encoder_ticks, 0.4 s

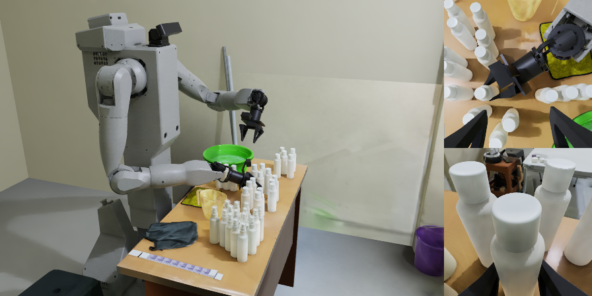R joints 2 -7 38 94 -10 -17 -20, 536 99 64, 88 33 -35, 35 -94 0, 35. L joints 27 51 -33 -114 0 32 83, 468 142 270, -8 -56 -82, -99 17 -2, 58. Camera 973 -1588 884, -33 88 -34, 94 35 0
2076,1967,2485,3120,1929,1851,1825,35,2357,2628,1674,751,2053,2414,2998,58

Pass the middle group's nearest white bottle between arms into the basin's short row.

2094,1915,2490,3221,1916,1792,1877,23,2370,2632,1659,756,2065,2416,2993,59
